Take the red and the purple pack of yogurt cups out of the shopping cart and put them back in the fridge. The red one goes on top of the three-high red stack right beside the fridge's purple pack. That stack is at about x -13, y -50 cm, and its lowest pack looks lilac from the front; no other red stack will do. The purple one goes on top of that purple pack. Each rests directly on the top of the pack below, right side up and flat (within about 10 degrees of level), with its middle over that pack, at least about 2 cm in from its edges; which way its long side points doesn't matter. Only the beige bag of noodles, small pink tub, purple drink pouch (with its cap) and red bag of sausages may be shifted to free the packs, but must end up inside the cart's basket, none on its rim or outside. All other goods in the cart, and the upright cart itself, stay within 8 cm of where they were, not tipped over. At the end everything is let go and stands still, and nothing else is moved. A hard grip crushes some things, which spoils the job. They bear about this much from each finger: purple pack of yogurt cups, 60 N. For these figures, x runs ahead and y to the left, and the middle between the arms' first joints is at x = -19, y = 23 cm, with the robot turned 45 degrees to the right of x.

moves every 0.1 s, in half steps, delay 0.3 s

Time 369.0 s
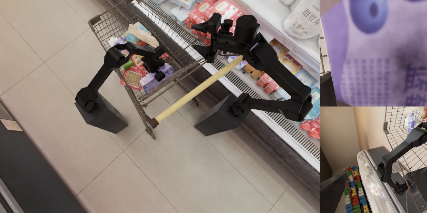C576 R539652356415532543521594473086 L503784368521594473556465425071

L500498504
L500498504
hold
L501498502500500500491
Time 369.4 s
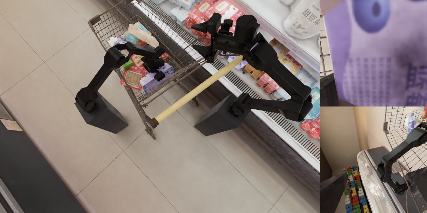C576 R539652356415532543521594473086 L503784368521594473557466425063

L501500502500500500491
L501500502500500500491
L501498502500500500482
L503498501502500499491
L502498499500500500482
L500500500500500500491
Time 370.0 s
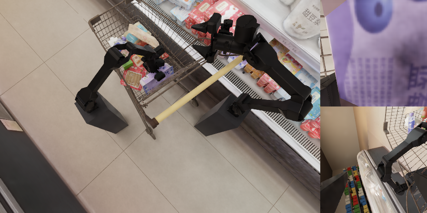C576 R539652356415532543521594473087 L503784368521594473557466425060

L501498502499500498491
L497488503500500500491
L495478504
L496470506
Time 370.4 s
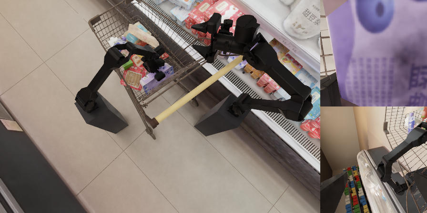C576 R539652356415532543521594473087 L503784368521594473557466425060

L497468508
L495470508
L496468506
L496468506
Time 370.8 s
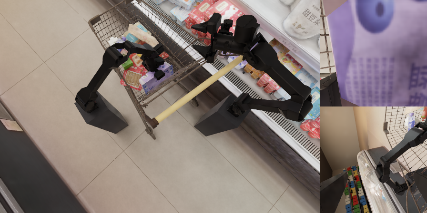C576 R539652356415532543521594473086 L502781369520594473558467425060

L496470506
L497468508
L495468508
L497468508
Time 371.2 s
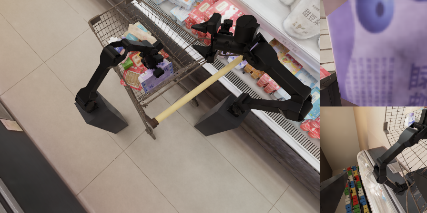C576 R539652356415532543521594473086 L501775371520594473558467425060

L497468508
L497468508
L498472505
L500484504
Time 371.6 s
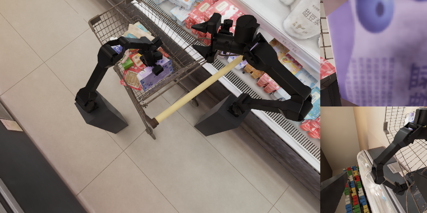C576 R539652356415532543521594473086 L499770372520594473558466426060

L503494501
L503496501
hold
hold
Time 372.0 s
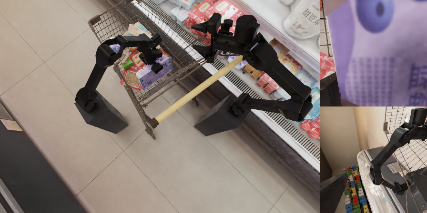C576 R539652356415532543521594473086 L499766373521594473558466426060

L503492501502498499490
L502480512508490499490
L504462520513478499490
L505446530518466497490
L505430535521458494490
L504420537524452491490
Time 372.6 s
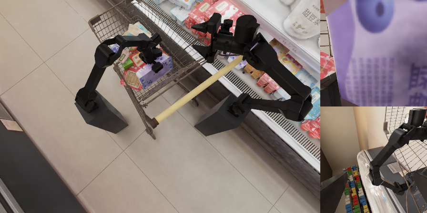C576 R539652356415532543521594473086 L499763374522595477560469427060

L500412539525448488490
L496406534523446482490
L493406531522448479490
L493414526519452478490
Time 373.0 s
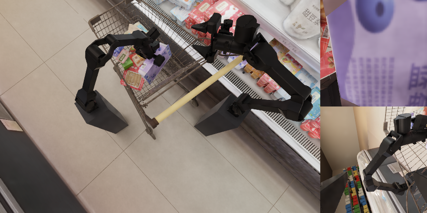C576 R539652356415532543521594473086 L500749382529596500579476444060

L491426521517458478490
L491442514512468482490
L495464508506480489490
L500484504502492495490
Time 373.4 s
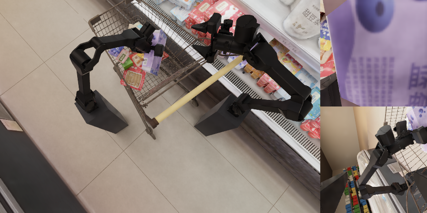C576 R539652356415532543521594473086 L498732387537590525591471470060

L501494504
L501496502
L503496501
L501496502
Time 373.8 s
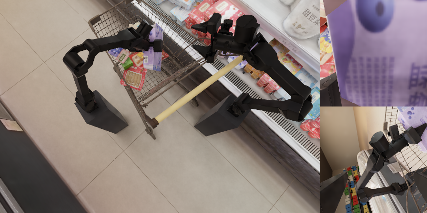C576 R539652356415532543521594473086 L497726389539586533592466480060

L501496504
L503496501
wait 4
L500498500501498497490
L507488502503494490490
L515472501504488483490
L520458501502480473490
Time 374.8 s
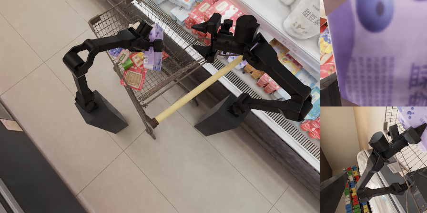C576 R539652356415532543521594473086 L498726389540586533592466480060

L523444499501476465490
L526434496501474459490
L528424494500472451490
L528414489497472443490
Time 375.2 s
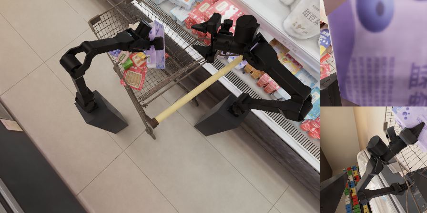C576 R539652356415532543521594473086 L501720389547579539588454488060

L522406485496472439490
L516398481494476436490
L511398474491480433490
L506398472486484432490
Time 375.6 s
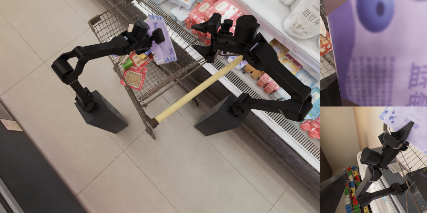C576 R539652356415532543521594473086 L506705387562561550568427504060

L500402468485488435490
L495406465487492439490
L491416467486496443490
L488426470487498449490
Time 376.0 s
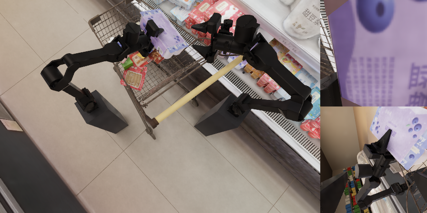C576 R539652356415532543521594473086 L509685383575533557528406518060

L488442475488500459490
L489456478492502469490
L493472488496502480490
L496488495499500492490
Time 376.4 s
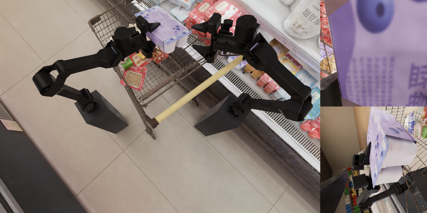C576 R539652356415532543521594473086 L508670376581510558492404528060

L497496499
hold
L500496500
L500496500
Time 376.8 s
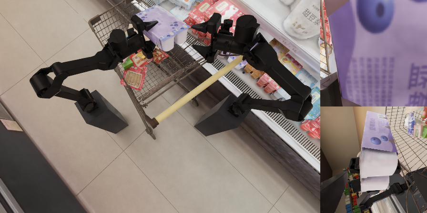C576 R539652356415532543521594473086 L507665374582502558481407530060

L500494500
hold
hold
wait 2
R490502506
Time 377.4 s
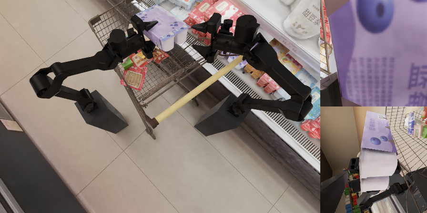C576 R539652356415532543521594473086 L507665374582502558481407530060

R478506511497502503500
R474508515498504505500
R475508514498504505500
R475510514497502503500
R475508512497502503500
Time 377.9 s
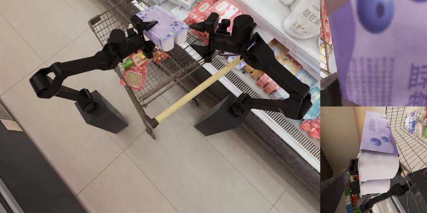C576 R536652357416531544520594472086 L507665374582502558481407530060

R477506511497502503500
R482504509497502503500
R484506508499502503494
R484504508500502500494
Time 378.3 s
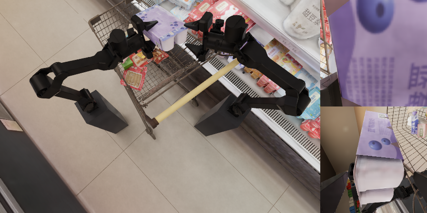C576 R531654360416530545517594470086 L507665374582502558481407530060

R485504510
R486502508
R486504508
R488504507
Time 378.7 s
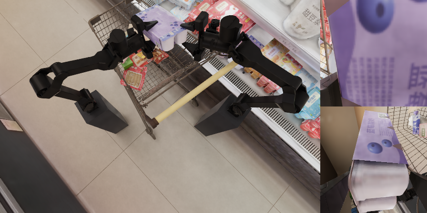C576 R528656362416530546516594469077 L507665374582502558481407530060

R490502506
R489500504
R489502504
R491502504
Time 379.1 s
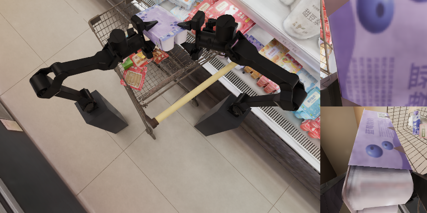C576 R526657363416530546516594469078 L507665374582502558481407530060

R493502505
R493500505
R491500505
R491500504
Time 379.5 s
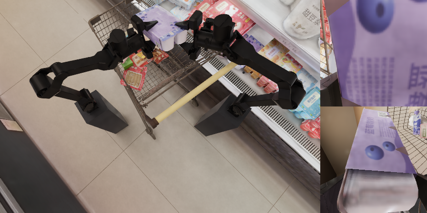C576 R524657364416530546516594469078 L507665374582502558481407530060

R491500504
R491500504
R493500505
R493502505
